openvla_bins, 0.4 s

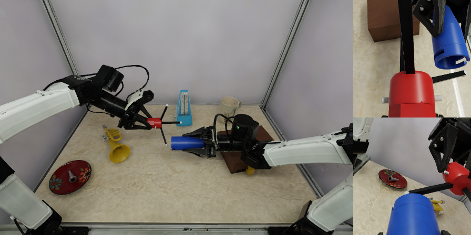R 33 85 568, -100 1 3, 0 -93 37, 47. L -98 17 588, 82 45 37, -1 64 -77, 34. Camera 659, 0 -77 -64

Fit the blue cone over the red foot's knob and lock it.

152 109 138 129 128 128 5 128 128 128 128 128 128 0
